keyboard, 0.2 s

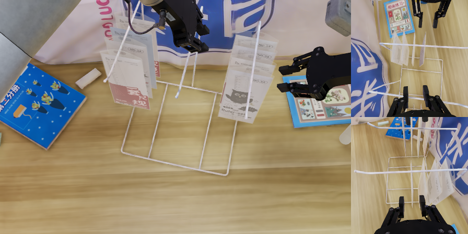R 196 605 336, -77 61 16, 21 0 98, 27. L 42 556 386, 50 87 0, -7 5 -100, 27. Camera 884, 0 92 40, 100 0 0

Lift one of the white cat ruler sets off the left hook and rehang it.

R> a1 x1 L> d8 f3 w3 e2 j1 x1
